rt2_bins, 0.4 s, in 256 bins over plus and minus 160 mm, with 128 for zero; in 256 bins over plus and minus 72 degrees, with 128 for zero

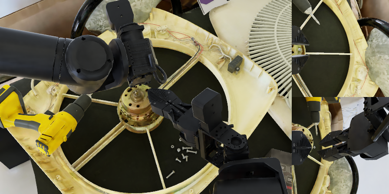R 566 210 145, 9 92 -37, 99 -12 -4, 0. L 578 293 138, 18 29 -94, 85 -52 0, 22. Camera 261 -27 848, 36 31 -88, 67 -74 1

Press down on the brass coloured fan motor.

0 129 130 122 128 128 128 255 128 128 128 128 128 128 203
